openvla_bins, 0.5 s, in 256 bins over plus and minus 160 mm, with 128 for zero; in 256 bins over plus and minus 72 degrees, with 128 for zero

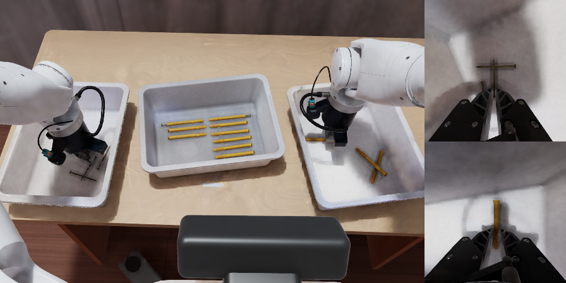R 282 -8 959, 0 52 86, 4 -86 52, 7. L -286 41 931, 11 54 83, -93 -24 27, 3. Camera 835, 0 -51 -86

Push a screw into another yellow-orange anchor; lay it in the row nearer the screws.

128 121 117 128 128 128 0 128 121 117 128 128 128 0
